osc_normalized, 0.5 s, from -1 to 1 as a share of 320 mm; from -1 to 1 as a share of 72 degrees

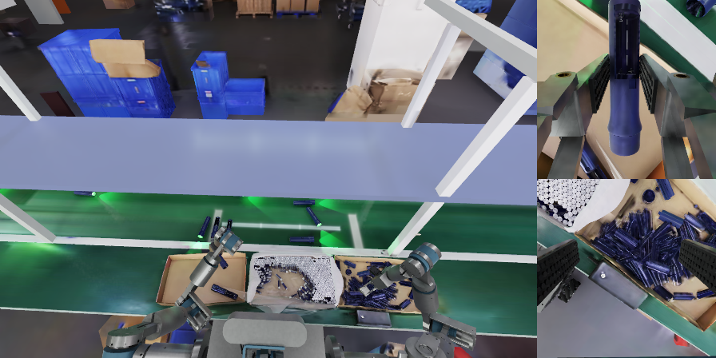R 334 -410 217, 20 6 -98, 59 -80 7, 92. L 498 290 92, 19 23 -96, 63 -77 -6, 27. Camera -58 -16 1302, 67 4 -74, 4 -100 -1

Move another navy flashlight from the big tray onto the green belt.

[0.000, 0.000, 0.000, 0.000, 0.000, 0.000, -0.98, 0.393, -0.193, -0.042, -0.015, -0.016, -0.361, 1.00]
